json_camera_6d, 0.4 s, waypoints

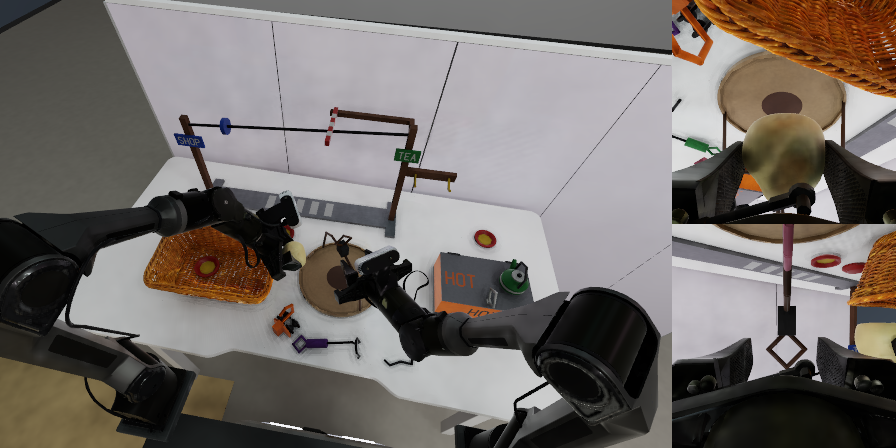R 44 76 702, -43 -46 78, -89 33 -30, 52. L -94 64 712, 48 41 78, -32 -75 58, 57. Camera 758, 3 -62 -78
{"right": {"position": [0.044, 0.076, 0.702], "rotation": [0.120, 0.823, 0.555, -0.894, 0.333, -0.299], "gripper": 0.052}, "left": {"position": [-0.094, 0.064, 0.712], "rotation": [-0.818, 0.528, 0.228, -0.318, -0.746, 0.585], "gripper": 0.057}}

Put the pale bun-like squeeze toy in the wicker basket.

{"right": {"position": [0.043, 0.076, 0.702], "rotation": [0.120, 0.822, 0.556, -0.894, 0.334, -0.300], "gripper": 0.052}, "left": {"position": [-0.169, 0.057, 0.732], "rotation": [-0.581, 0.814, 0.005, -0.744, -0.534, 0.400], "gripper": 0.046}}
